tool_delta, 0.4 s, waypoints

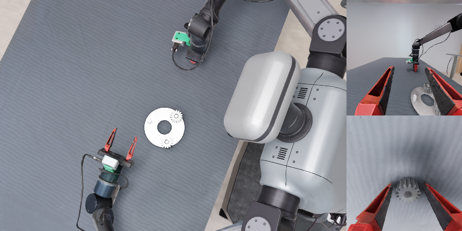R 88 1357 460, 0 100 0, 39 0 92, 59. L -145 1208 151, 38 -26 89, 92 0 -39, 59. Camera 1376, 0 98 17, 100 0 0

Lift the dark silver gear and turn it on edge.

R499500500500500500460 L500500500500500500501
